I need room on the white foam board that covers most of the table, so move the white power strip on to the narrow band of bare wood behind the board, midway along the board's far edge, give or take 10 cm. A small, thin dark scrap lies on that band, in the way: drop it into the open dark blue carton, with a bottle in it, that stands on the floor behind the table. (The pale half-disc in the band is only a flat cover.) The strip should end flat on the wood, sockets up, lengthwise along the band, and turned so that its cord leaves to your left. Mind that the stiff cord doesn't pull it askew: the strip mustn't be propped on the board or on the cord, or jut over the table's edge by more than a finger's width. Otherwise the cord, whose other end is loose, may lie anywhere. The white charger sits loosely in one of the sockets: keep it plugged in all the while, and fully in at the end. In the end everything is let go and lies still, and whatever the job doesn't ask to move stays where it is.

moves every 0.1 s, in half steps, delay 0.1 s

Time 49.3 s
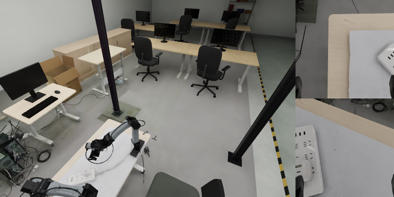C538 R373788426425566498496499600098 L329766345451583525545500589097

R509516525499508494500
R508514523500508496500
R507512517500506496500
R504510512500506496500
R500510509500506496500
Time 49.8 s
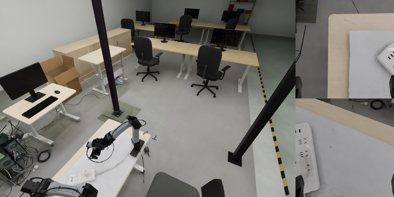C538 R375789429425567499498499600098 L329766345451583525545500589097

R500510509501506497500
R498508508
R498508508
R498508508
R498508508
R498508508
R498508508
R498508508
R498508505
